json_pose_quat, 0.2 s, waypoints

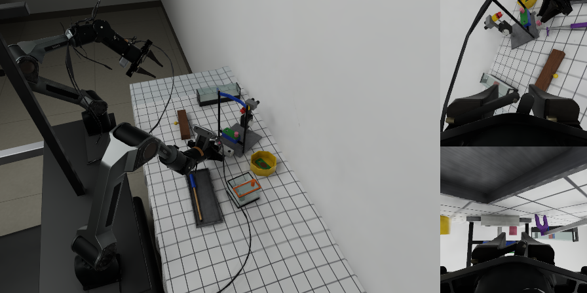R 403 48 46, 68 60 -43, -67 75 -1, 24. L 245 288 246, 72 -21 -67, -69 -37 -62, 40. Camera 199 -694 836, 20 67 -72, 96 -28 0
{"right": {"position": [0.403, 0.048, 0.046], "rotation": [0.501, -0.303, 0.789, 0.188], "gripper": 0.024}, "left": {"position": [0.245, 0.288, 0.246], "rotation": [0.142, -0.735, 0.541, -0.384], "gripper": 0.040}}

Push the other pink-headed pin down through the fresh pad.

{"right": {"position": [0.414, 0.056, 0.038], "rotation": [0.509, -0.300, 0.785, 0.189], "gripper": 0.025}, "left": {"position": [0.245, 0.288, 0.245], "gripper": 0.041}}
